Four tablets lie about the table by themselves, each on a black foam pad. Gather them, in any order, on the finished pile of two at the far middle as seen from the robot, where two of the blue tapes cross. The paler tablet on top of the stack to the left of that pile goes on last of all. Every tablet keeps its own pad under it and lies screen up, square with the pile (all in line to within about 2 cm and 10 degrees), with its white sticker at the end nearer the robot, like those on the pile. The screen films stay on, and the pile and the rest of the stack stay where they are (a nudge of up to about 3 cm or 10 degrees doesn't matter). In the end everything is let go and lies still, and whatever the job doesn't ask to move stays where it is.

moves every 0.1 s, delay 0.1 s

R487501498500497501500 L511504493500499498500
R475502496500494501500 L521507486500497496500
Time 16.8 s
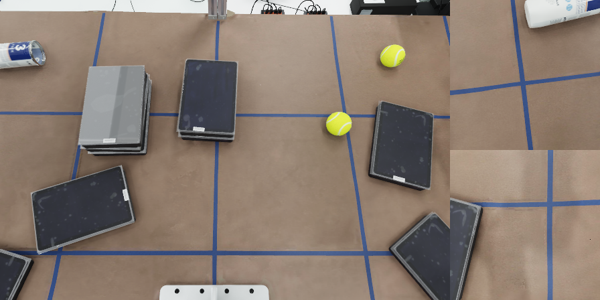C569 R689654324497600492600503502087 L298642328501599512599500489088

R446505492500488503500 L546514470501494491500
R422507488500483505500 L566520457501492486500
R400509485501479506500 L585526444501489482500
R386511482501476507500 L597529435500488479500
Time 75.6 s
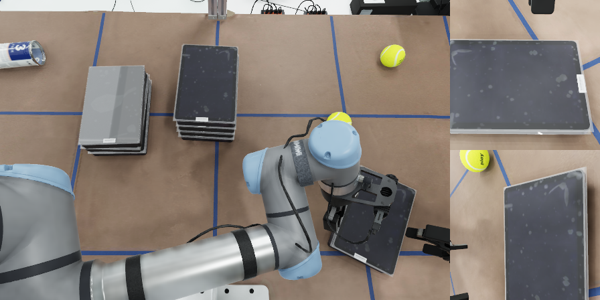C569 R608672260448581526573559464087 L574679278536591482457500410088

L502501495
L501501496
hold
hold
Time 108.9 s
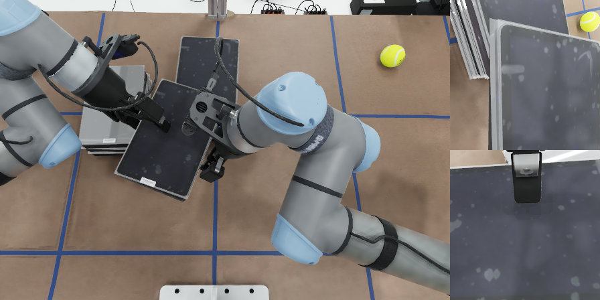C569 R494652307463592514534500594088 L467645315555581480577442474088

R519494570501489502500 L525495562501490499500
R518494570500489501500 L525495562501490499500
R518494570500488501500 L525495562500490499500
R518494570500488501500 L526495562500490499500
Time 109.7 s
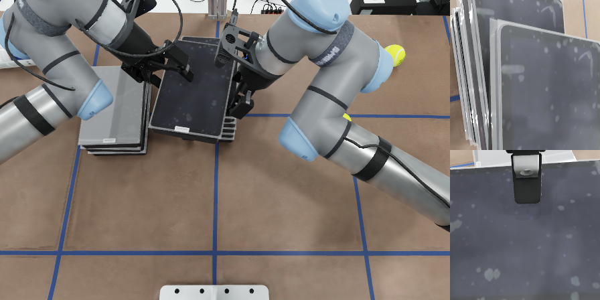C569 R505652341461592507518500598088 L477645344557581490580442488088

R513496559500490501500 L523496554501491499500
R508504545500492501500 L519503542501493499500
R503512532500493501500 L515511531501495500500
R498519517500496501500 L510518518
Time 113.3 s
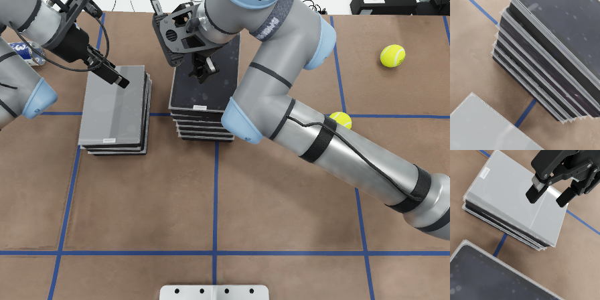C569 R474637356457585532457450575087 L435655352549587499554469422088

R399503492552458475500 L394525483527549508500
R399504491552460472500 L409521487523542507500
R425537494537473479500 L437514492516529505500
R450570498522484487500 L459508496510518503500
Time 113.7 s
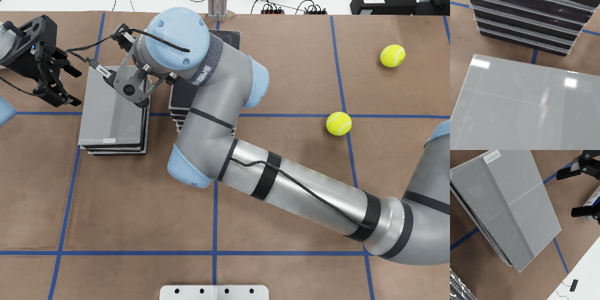C569 R450638355457575551427438529087 L410662347542591501517493402088

R472566499510493494500 L477504499506510502500
R487553500504497498500 L488501500503504501500
R494532499 L493500501
R497516499 L496499502
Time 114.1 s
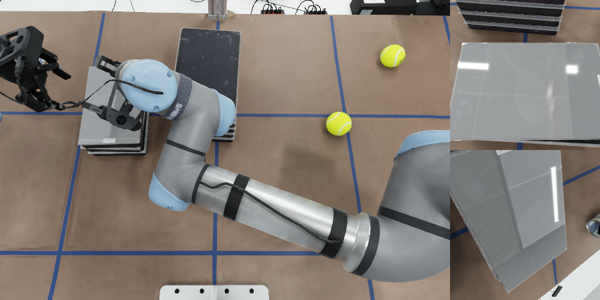C569 R441652355458570557420442513087 L402664346541591502505499400088

R498507499 L497499502
R498503499 L499498502
hold
hold
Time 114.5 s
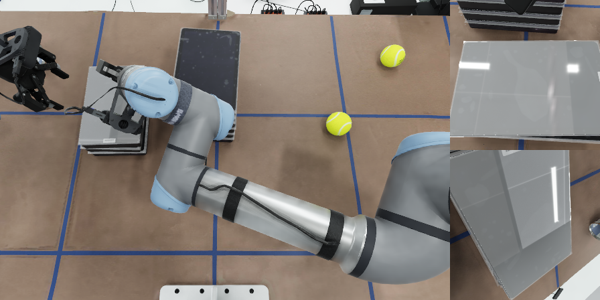C569 R441655354458570557420442512087 L401663346540591502505500400088

hold
hold
hold
hold
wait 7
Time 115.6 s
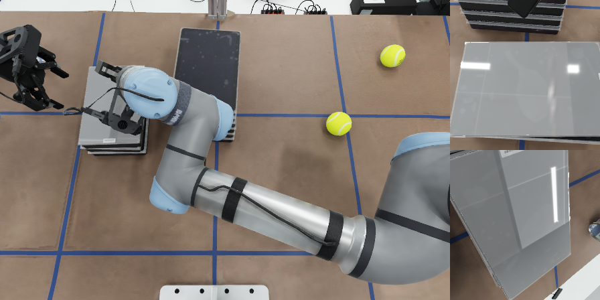C569 R440655354458570557420442512087 L402663347540591502505500400088

R499488501 L500516499
R498475501 L501530499
R498505501 L501547499
R499537501 L502558499
R499558501 L502548499
R499569500 L501535499
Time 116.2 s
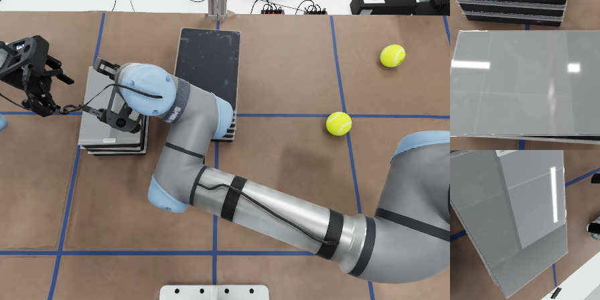C569 R440655355458570557420442512087 L401672347540591502505500400088

R498557499 L501523499
R499542499 L501517499
R498534499 L503520499
R496532499 L504525499
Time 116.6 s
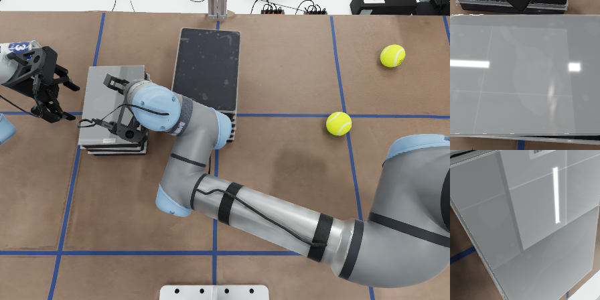C569 R440669355458570557420442512087 L402679347540591502505500400088

R495524499 L506522499
R495517498 L507517499
R494510498 L508511499
R493506498 L509507499
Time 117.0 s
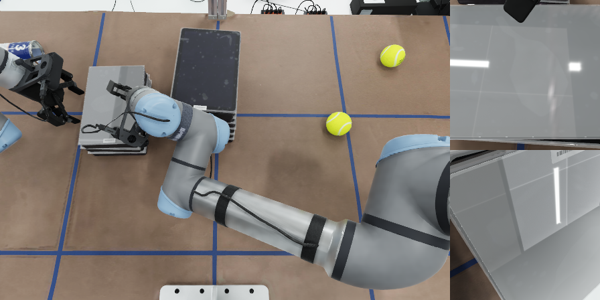C569 R439675355458570557420442512087 L403684347540591502505500400088

R490502498 L511503500
R488500498 L512502500
R488498497 L512500499
R489497496 L511500499
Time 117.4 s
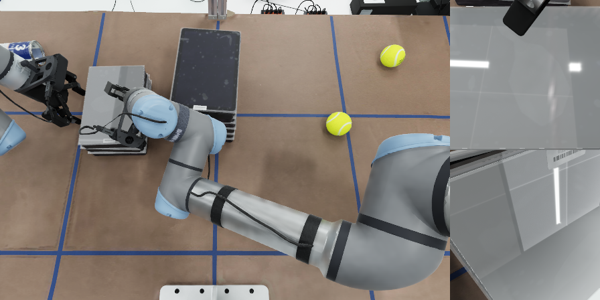C569 R437676354458570557420442512087 L405684347540591502505500400088

R491497496 L510499499
R492497497 L509498499
R494496497 L508497499
R494494497 L508495499
